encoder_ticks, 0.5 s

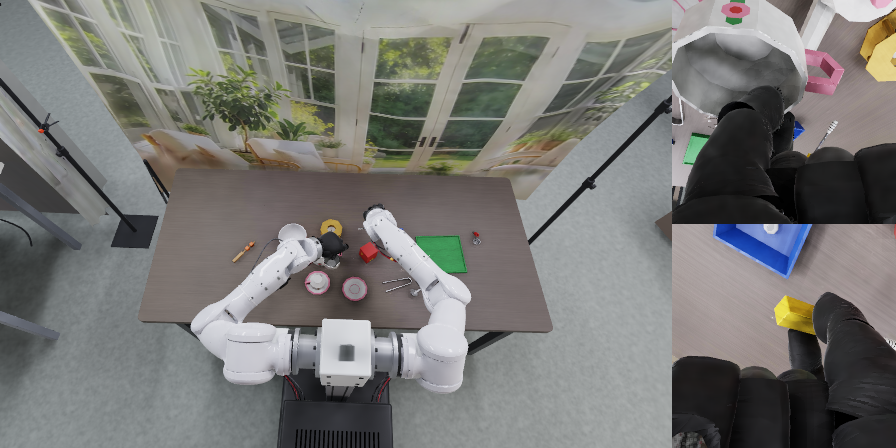R joints -44 -68 33 -75 -64 14 55, 570 -130 118, -11 15 -98, -97 18 14, 9, tips 17 -132 190, 17 -154 186, -3 -123 118, 10 -123 107, 24 -121 99. L joints 69 -54 -47 -107 51 -12 -36, 418 17 154, -19 -37 -91, 91 -42 -2, 1, tips -11 136 189, -14 145 187, -28 122 116, -12 121 111, 6 120 103. Camera -155 36 1408, 49 -1 -87, 2 -100 2
1545,1272,2426,1192,1321,2202,2676,9,17,-132,190,17,-154,186,-3,-123,118,10,-123,107,24,-121,99,2832,1430,1513,833,2634,1916,1640,1,-11,136,189,-14,145,187,-28,122,116,-12,121,111,6,120,103

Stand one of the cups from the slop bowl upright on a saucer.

1564,1282,2409,1167,1324,2153,2703,0,17,-132,190,17,-155,186,-3,-123,118,10,-123,107,24,-121,99,2786,1384,1572,863,2618,1796,1638,0,-11,136,189,-15,145,187,-28,122,116,-12,121,111,6,120,103
